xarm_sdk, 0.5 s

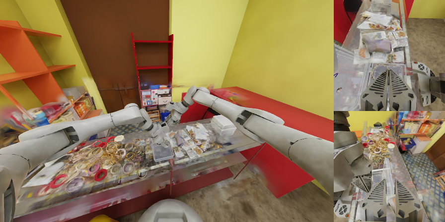R 601 47 175, 1 59 -81, 100 5 5, 31. L 496 26 71, 12 -42 -90, -96 -28 1, 2. Base. Camera 50 26 671, 84 0 -54, -1 -100 0
right.set_servo_cartesian([600.6, 46.7, 175.1, 176.3, -36.1, 95.2])
right.set_gripper_position(221)
left.set_servo_cartesian([495.8, 26.5, 70.5, 179.5, -25.9, -73.3])
left.set_gripper_position(13)
base.move(0.0, 0.0, 0.0)

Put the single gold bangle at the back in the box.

right.set_gripper_position(220)
left.set_servo_cartesian([496.4, 27.9, 55.2, 179.7, -26.1, -73.8])
left.set_gripper_position(0)
